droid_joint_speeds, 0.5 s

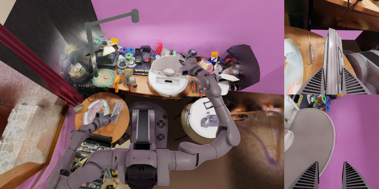R joints -57 -70 -17 -110 -13 -5 44, 708 -278 469, 83 32 -46, 44 14 89, 60. L joints 141 48 -27 -126 -59 40 -13, 333 269 94, 52 -44 -73, -30 -90 33, 43. Camera 41 -7 1407, 36 1 -93, 2 -100 -1

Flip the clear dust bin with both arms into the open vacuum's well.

[-0.62, -0.15, 0.69, -0.21, 0.14, 0.03, 0.01, 0.50, -0.03, 0.07, -0.28, 0.16, -0.50, 0.27, -0.47, 1.00]
